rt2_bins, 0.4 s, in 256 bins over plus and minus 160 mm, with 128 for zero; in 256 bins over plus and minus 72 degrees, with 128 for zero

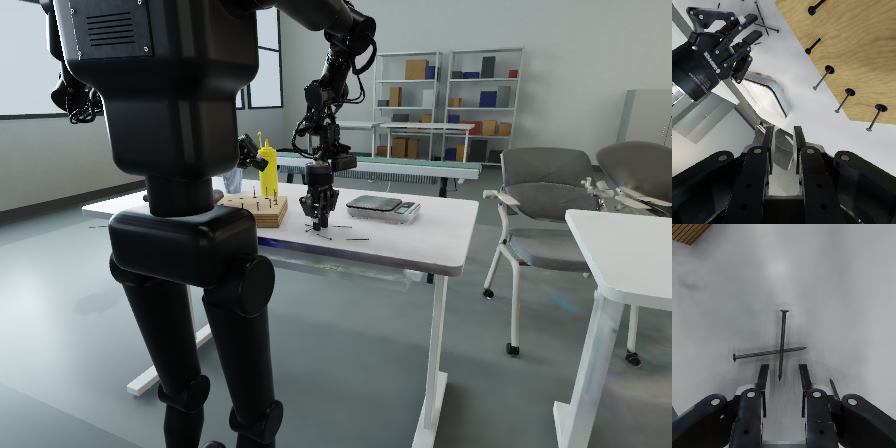R 307 -153 15, 1 0 -100, 97 -24 1, 26. L 333 43 159, 45 -70 -55, 35 71 -62, 19. Camera -575 -596 339, 87 39 -31, 41 -91 0

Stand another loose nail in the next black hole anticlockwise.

0 128 128 126 128 128 128 179 128 128 128 128 128 128 197
